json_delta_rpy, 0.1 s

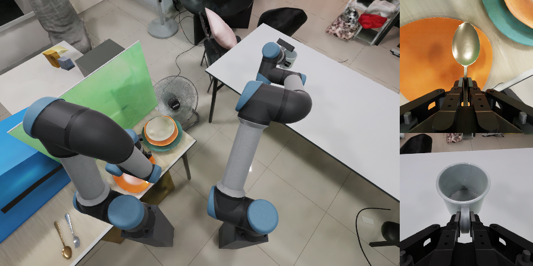R 856 -468 302, 50 -50 -70, -71 -71 0, 12. L 298 294 95, 0 0 -100, 36 -93 0, 6. Camera -143 -17 1229, 49 1 -87, 3 -100 1

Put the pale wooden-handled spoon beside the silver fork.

{"right": {"grip": 0.00}, "left": {"position": {"x": -0.3, "y": 0.0, "z": 9.2}, "grip": 0.00}}
